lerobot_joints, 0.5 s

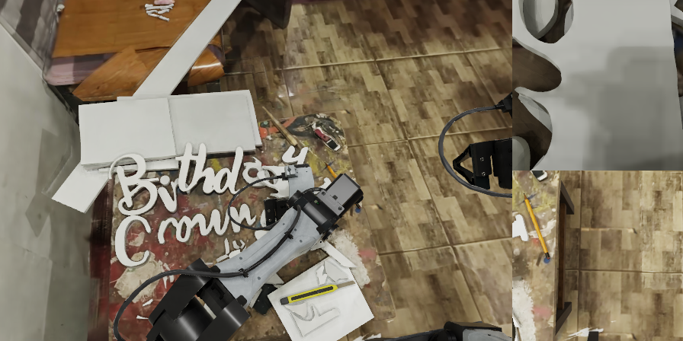R joints -12 77 99 -84 -7 -11, 277 -352 312, 48 1 -88, 0 -100 -1, 98. L joints -57 135 110 -50 -28 -52, 348 -72 39, 52 8 -85, 1 -100 -9, 96. Camera 91 54 800, 43 -7 -90, -17 -99 0
{"right_j1.pos": -12.5, "right_j2.pos": 77.3, "right_j3.pos": 98.7, "right_j4.pos": -83.7, "right_j5.pos": -6.7, "right_j6.pos": -10.8, "right_grip.pos": 100, "left_j1.pos": -56.8, "left_j2.pos": 135.3, "left_j3.pos": 109.5, "left_j4.pos": -49.5, "left_j5.pos": -28.4, "left_j6.pos": -51.8, "left_grip.pos": 98}

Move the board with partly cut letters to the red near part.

{"right_j1.pos": -12.5, "right_j2.pos": 77.3, "right_j3.pos": 98.7, "right_j4.pos": -83.7, "right_j5.pos": -6.7, "right_j6.pos": -10.8, "right_grip.pos": 100, "left_j1.pos": -56.8, "left_j2.pos": 134.8, "left_j3.pos": 109.1, "left_j4.pos": -49.3, "left_j5.pos": -28.2, "left_j6.pos": -51.8, "left_grip.pos": 99}
